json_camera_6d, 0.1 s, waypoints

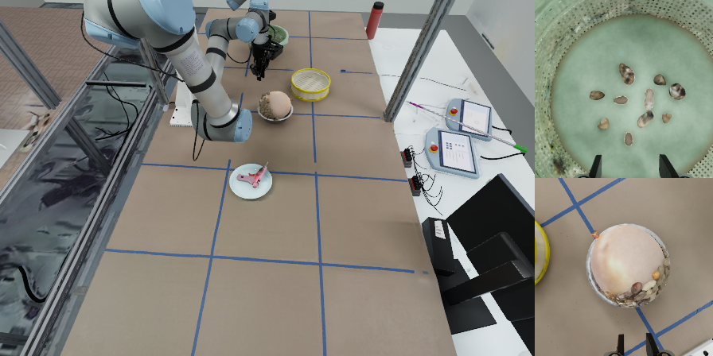R -31 -484 1306, 0 58 81, -56 67 -48, 27. L -41 -925 1796, 0 58 81, -70 58 -42, 63. Camera 995, 0 -58 -82
{"right": {"position": [-0.031, -0.484, 1.306], "rotation": [0.829, 0.457, -0.323, -0.560, 0.674, -0.482], "gripper": 0.027}, "left": {"position": [-0.041, -0.925, 1.796], "rotation": [0.717, 0.568, -0.404, -0.697, 0.582, -0.418], "gripper": 0.063}}

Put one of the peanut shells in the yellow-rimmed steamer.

{"right": {"position": [-0.032, -0.485, 1.305], "rotation": [0.828, 0.456, -0.325, -0.561, 0.675, -0.480], "gripper": 0.028}, "left": {"position": [-0.041, -0.922, 1.800], "rotation": [0.723, 0.562, -0.401, -0.691, 0.587, -0.422], "gripper": 0.055}}
